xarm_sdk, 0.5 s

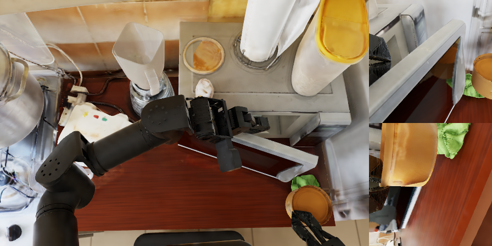R 197 -309 143, 78 37 -50, -44 90 -3, 4. L 432 -217 259, 10 -76 -64, -8 63 -77, 0. Camera 164 22 1084, 33 -1 -94, -3 -100 0
right.set_servo_cartesian([196.7, -309.1, 142.7, -176.4, 59.7, -150.5])
right.set_gripper_position(35)
left.set_servo_cartesian([431.9, -217.3, 259.0, -129.8, 0.1, -172.7])
left.set_gripper_position(0)

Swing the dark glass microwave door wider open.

right.set_servo_cartesian([198.7, -349.8, 141.2, -174.0, 58.9, -147.4])
right.set_gripper_position(0)
left.set_servo_cartesian([357.3, -188.6, 256.5, -129.8, -0.3, -180.1])
